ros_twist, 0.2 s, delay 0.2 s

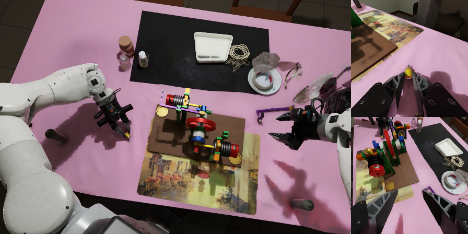R 519 -176 206, -2 54 -84, 100 5 1, 56. L 264 302 24, -33 -62 -71, -89 46 1, 15. Camera 152 -5 960, 28 17 -95, 53 -85 0

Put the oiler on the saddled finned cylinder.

right_twist: {linear: {x: 0.000, y: 0.000, z: 0.000}, angular: {x: 0.00, y: 0.00, z: 0.00}}
right_gripper: {position: 0.055}
left_twist: {linear: {x: 0.002, y: 0.000, z: 0.003}, angular: {x: 0.00, y: 0.00, z: 0.00}}
left_gripper: {position: 0.000}
